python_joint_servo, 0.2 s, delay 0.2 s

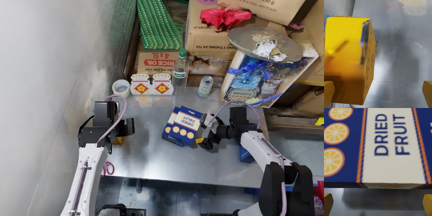R joints 1 101 59 -26 -43 -58, 364 -108 81, 27 70 -67, 93 -37 -1, 94. L joints 3 77 66 -49 -3 -5, 334 257 183, 50 8 -86, 15 -99 -1, 94. Camera 53 52 866, 47 3 -88, 5 -100 -1
right.servo_j([0.019, 1.758, 1.024, -0.445, -0.753, -1.013])
right.gripper.move(0.094)
left.servo_j([0.051, 1.342, 1.153, -0.853, -0.046, -0.080])
left.gripper.move(0.094)

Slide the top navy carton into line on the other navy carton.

right.servo_j([0.090, 1.793, 1.056, -0.388, -0.708, -0.911])
